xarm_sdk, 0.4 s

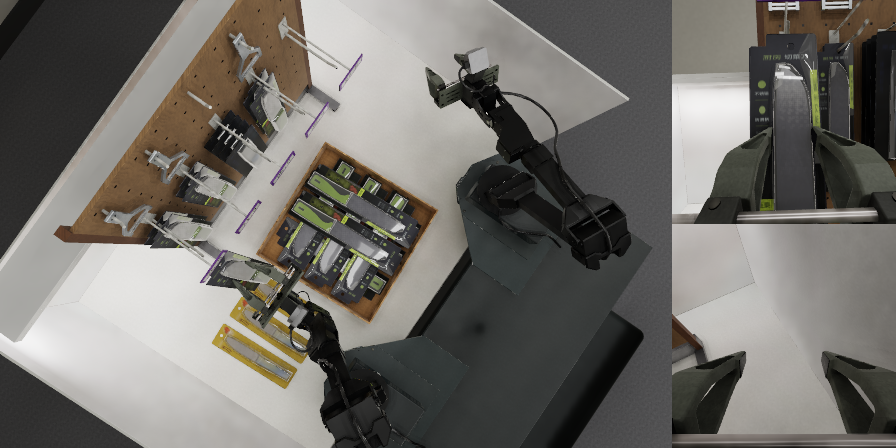R 288 -433 272, 75 -35 -56, -48 -87 -9, 68. L 380 206 335, 94 -2 34, -1 -100 -1, 38. Camera 251 54 1436, 3 -4 -100, -82 -57 0
right.set_servo_cartesian([287.7, -433.4, 272.3, -170.8, -55.4, -36.3])
right.set_gripper_position(849)
left.set_servo_cartesian([379.6, 206.0, 334.5, -1.2, -70.2, -179.7])
left.set_gripper_position(467)

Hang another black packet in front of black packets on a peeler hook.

right.set_servo_cartesian([287.7, -433.3, 272.2, -170.6, -55.4, -36.4])
right.set_gripper_position(850)
left.set_servo_cartesian([401.7, 206.0, 370.0, -1.0, -63.9, -179.7])
left.set_gripper_position(0)
